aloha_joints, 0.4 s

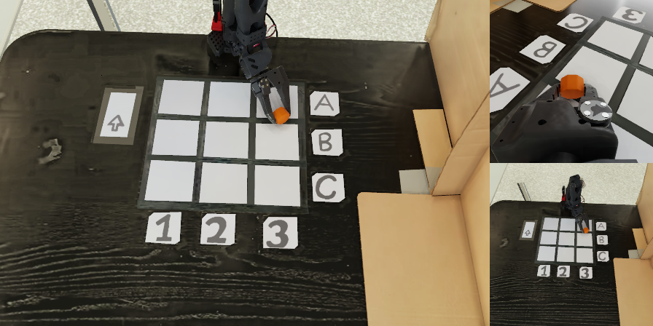R joints -37 14 81 -60 -87, 165 120 20, 65 51 -57, 61 -79 0, 28. Camera 767 82 803, -52 -2 -85, -10 99 3
[-0.654, 0.245, 1.422, -1.049, -1.513, 0.24]

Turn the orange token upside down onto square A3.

[-0.670, -0.375, 1.397, -0.215, -1.511, 0.13]
